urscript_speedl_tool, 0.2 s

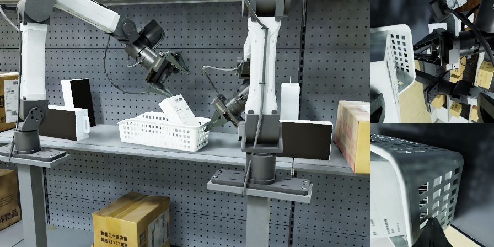R 67 241 1087, -70 68 22, 63 74 -23, 0. L -21 118 1135, 75 57 -33, 51 -82 -25, 88. Camera 305, 0 21 98, 100 0 0

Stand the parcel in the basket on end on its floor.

speedl(in_tool([0.000, 0.002, 0.000, 0.00, 0.00, 0.00]), a=5) # right
rq_move(255) # right
speedl(in_tool([-0.004, 0.029, 0.013, -0.03, -0.02, 0.04]), a=5) # left
rq_move(26) # left
